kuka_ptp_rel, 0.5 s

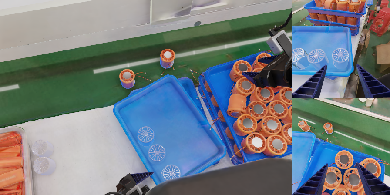R joints 0 -80 -2 -113 -82 46 -97, 430 -351 235, 62 31 -72, 44 -90 0, 68. L joints -3 61 -62 -138 1 20 71, 170 -8 147, 34 -82 -46, -92 -38 0, 69. Camera 144 31 885, 37 -8 -93, -21 -98 0

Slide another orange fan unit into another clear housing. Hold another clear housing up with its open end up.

R: PTP_REL {A1 -0.13, A2 0.10, A3 0.24, A4 0.21, A5 0.07, A6 -0.03, A7 -0.11}
R: GRIP(68.3)
L: GRIP(68.5)
